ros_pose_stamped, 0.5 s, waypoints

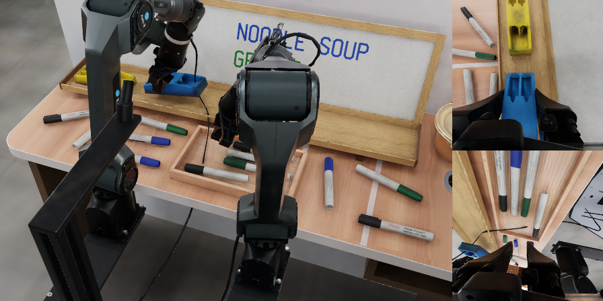R 194 10 109, 6 45 -89, -97 -18 -15, 27. L 349 220 75, 4 35 -94, 100 -1 4, 50. Camera -516 -281 765, 68 27 -68, 36 -93 0
right_pose: {position: {x: 0.1935, y: 0.0101, z: 0.1094}, orientation: {x: -0.757, y: 0.611, z: 0.122, w: 0.198}}
right_gripper: {position: 0.0273}
left_pose: {position: {x: 0.3485, y: 0.2195, z: 0.0750}, orientation: {x: -0.698, y: -0.693, z: -0.141, w: 0.112}}
left_gripper: {position: 0.0496}

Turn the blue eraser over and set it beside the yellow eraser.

right_pose: {position: {x: 0.1678, y: -0.0029, z: 0.0924}, orientation: {x: -0.741, y: 0.665, z: 0.067, w: 0.057}}
right_gripper: {position: 0.0266}
left_pose: {position: {x: 0.3517, y: 0.2432, z: 0.0468}, orientation: {x: -0.669, y: -0.691, z: -0.183, w: 0.202}}
left_gripper: {position: 0.0080}
